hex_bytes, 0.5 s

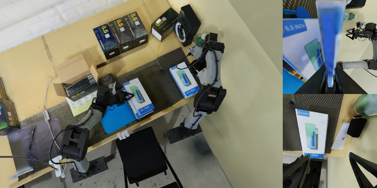R 324 991 411, 1 100 3, 82 -2 58, 98. L -63 1041 253, 90 33 28, 30 -94 15, 14. Camera 1139, -1 97 25, 100 1 0

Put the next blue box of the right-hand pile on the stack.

8008008008008008000008048047FC800800800E4C
